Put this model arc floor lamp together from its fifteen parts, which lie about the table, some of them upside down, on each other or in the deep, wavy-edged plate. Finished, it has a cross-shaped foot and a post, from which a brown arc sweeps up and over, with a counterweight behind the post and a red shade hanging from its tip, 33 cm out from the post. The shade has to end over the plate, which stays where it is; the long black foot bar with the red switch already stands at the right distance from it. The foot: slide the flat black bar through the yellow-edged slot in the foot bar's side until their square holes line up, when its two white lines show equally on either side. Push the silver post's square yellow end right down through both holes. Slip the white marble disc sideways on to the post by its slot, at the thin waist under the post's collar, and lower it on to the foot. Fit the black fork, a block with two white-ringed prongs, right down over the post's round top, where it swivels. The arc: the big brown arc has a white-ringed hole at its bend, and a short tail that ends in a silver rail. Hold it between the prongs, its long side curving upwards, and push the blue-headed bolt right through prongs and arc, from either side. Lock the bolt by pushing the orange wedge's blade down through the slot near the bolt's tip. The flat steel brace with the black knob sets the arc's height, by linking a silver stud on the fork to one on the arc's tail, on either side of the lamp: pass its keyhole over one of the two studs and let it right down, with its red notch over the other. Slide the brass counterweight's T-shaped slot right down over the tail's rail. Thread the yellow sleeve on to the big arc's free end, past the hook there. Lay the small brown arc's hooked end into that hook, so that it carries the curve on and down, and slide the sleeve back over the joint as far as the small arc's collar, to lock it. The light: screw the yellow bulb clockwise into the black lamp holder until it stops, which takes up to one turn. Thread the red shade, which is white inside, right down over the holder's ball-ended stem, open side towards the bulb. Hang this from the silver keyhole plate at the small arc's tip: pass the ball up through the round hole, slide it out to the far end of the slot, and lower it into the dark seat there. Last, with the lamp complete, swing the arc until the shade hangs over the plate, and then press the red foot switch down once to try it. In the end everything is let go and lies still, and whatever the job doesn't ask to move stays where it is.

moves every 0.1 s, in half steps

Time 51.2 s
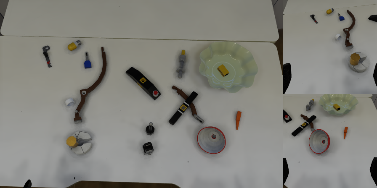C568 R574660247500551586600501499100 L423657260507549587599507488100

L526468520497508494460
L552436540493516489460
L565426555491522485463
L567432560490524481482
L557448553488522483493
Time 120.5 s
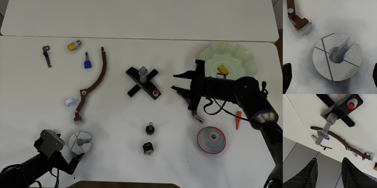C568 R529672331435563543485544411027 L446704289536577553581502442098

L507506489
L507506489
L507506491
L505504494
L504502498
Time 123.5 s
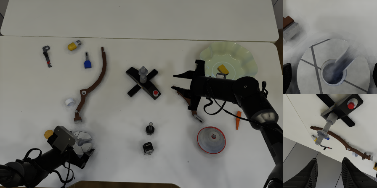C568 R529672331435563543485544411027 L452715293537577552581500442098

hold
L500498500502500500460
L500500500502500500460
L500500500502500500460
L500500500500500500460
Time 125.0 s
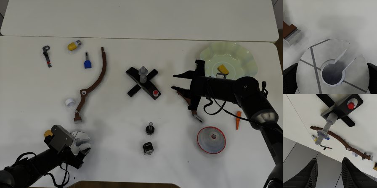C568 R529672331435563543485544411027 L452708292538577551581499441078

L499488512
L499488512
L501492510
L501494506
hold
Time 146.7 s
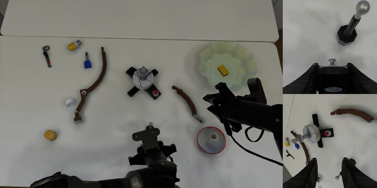C568 R552665312458577548542563435027 L509704288486586549596500528032

L498492498
L498494498
L500496498
hold
hold
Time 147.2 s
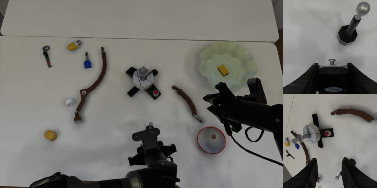C568 R552665312458577548542563435027 L509703288485586548596501528032

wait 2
R513498489503496490500 L524500518498508500490
R524496478506490481500 L549500536496516500490
R530494471510486477500 L562506549496520502490
R535492469512486473500 L561514557496522504490
R537492469512486473500 L557516559498524504490
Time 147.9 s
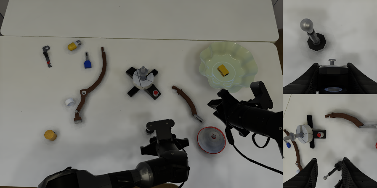C568 R556665307464580549554560441027 L521702295492587548599500516032

R537492469512486473500 L557516559498526504490
R539492468510486473500 L556514563498526504490
R539492468510486473500 L556514567500528504490
R537494469510488473500 L552514570500528504490
R543494462511486467500 L530522548500518502490
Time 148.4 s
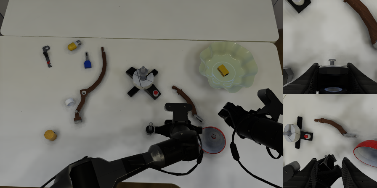C568 R563664300474582551570552452027 L533703308501587549600501497032

R549494458511484463500 L512532527500510502490
R554492455510482459500 L503538512
R556492455510480457500 L503540506
R556494451508480457500 L503532508
R554496451508482457500 L503528508
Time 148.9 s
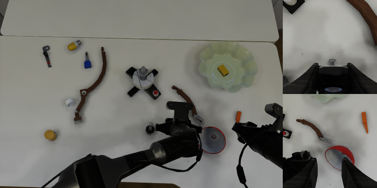C568 R573663291490583554588533465027 L534708309500588548600503495032

R537496467505488469500 L501520508
R536496471504490474500 L501518510
R534496473504490474500 L501518510
R534496471504490474500 L501518510
R524496480502494482500 L501516510
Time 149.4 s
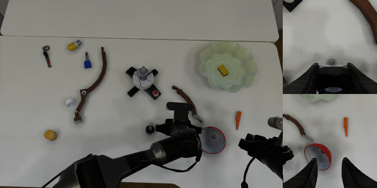C568 R580663284501583556595517474027 L534709309500588548600502495032

R523496484503494484500 L501516510
R521496486503496486500 L501514510
R519496484501496486500 L499514510
R519496486501496486500 L499512508
R517496486501496486500 L499508506
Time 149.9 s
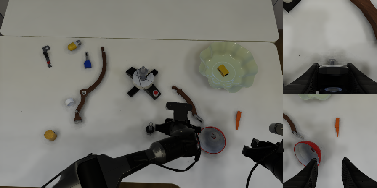C568 R583663281506583556597508478027 L534711310501587549600502495032

R517498486503496486500 L500502504
R517498486503496488500
R513496493501498492500
R508494499
R506494499
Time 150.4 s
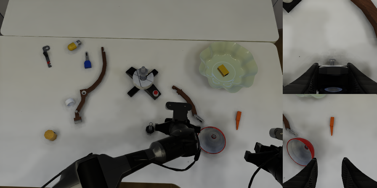C568 R585663279510582556598502480027 L534711310501587549600502495032

R504494502
R504494502
R504494502
R502494502
R502494502
R502494502
R500496502
R500496502
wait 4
L500502498500500500514
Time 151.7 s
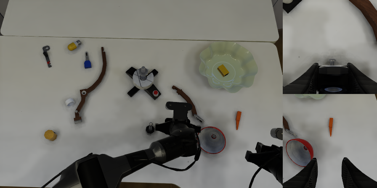C568 R585663279510582556598502480027 L534711310501587549600502495032

L498502498500500500514
L498502498500500500512
L500500498
L500500498
hold
hold
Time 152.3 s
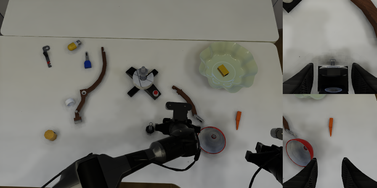C568 R585662279510582556598502480027 L533711310501587549600502495044

hold
hold
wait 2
L500464480
L499430460
L497412460512498495500
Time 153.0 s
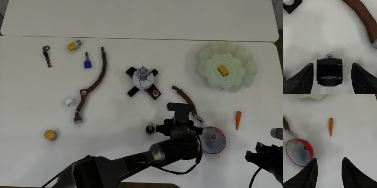C568 R585662279510582556598502480027 L535704307503586550600500493044

L491412467521494492500
L488458481522494496514
L491494491518496500514
L494516495512498503507
L498520496510500503500
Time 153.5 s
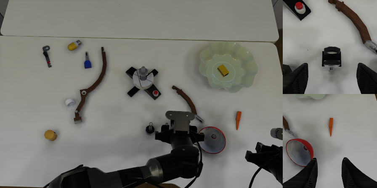C568 R585662279510582556598502480027 L533697303503580560600499496058

L500520496508500503500
L500522496508500503500
L499526494508500503500
L497524494506500503500
L498520496
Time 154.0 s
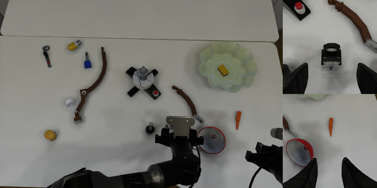C568 R585662279510582556598502480027 L533699302503576565600499495058

L498514498
L498512500
L498512500
L498512500
L498510500
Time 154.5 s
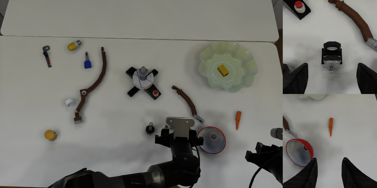C568 R585662279510582556598502480027 L533701302503576565600500495058

L498506500
hold
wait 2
L501516514
L502526524
L502526526
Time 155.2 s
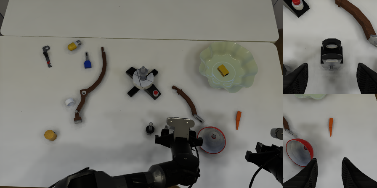C568 R585662279510582556598502480027 L533704303502576565600502494058

L502522528
L502516528
L504514528
L504510524
L504508520
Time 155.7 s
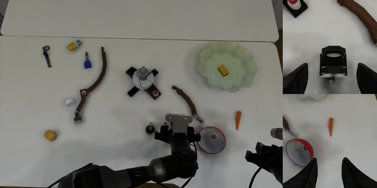C568 R585662279510582556598502480027 L533709307502576565600502495058

L502506518
L502506518
L502508520
L504506518
L501500514
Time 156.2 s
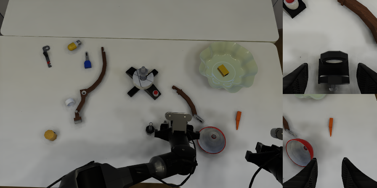C568 R585662279510582556598502480027 L533711309502576565600502495058

L501496510
L503494508
L501494508
L501494508
L501496506
L501496506
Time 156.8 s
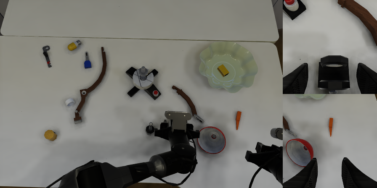C568 R585662279510582556598502480027 L533711310502576565600501495058

L502496502
L500498502
hold
hold
hold
L500500498500502500460
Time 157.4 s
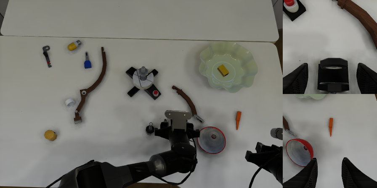C568 R585662279510582556598502480027 L534711310503576565600500496051

L500500498500502500460
L500500500500502500460
L498500500500500500470
L498500498500500500470
L498500498500500500469
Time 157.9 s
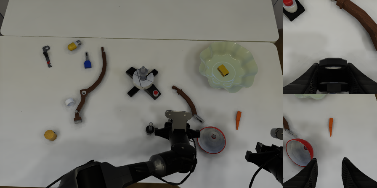C568 R585662279510582556598502480027 L534711310503576565600500495032

L498490498
L498480498
L498458498
L500440498
L498452498
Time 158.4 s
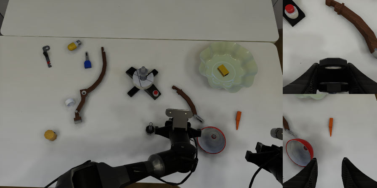C568 R585662279510582556598502480027 L534706310505575565600500493032

L498470498
L498486498
L498492496
L500492498
L502494498
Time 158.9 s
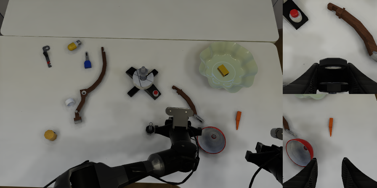C568 R585662279510582556598502480027 L534703310504576565600500495032

L502494498
hold
hold
hold
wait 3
L484466521492510503490
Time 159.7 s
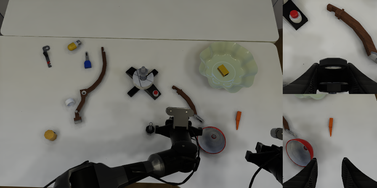C568 R585662279510582556598502480027 L534702310504576565600500494032

L468430545482518504490
L455410564478528504490
L450408575478534502490
L456420570484540499490
L462430566486544499490
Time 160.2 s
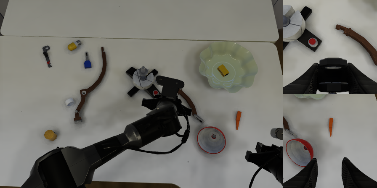C568 R585662279510582556598502480027 L524685322513585552597501475032

L469436563492548495490
L473438565495550492490
L474444569503552490490
L476448570507552487490
L474456572511550487490
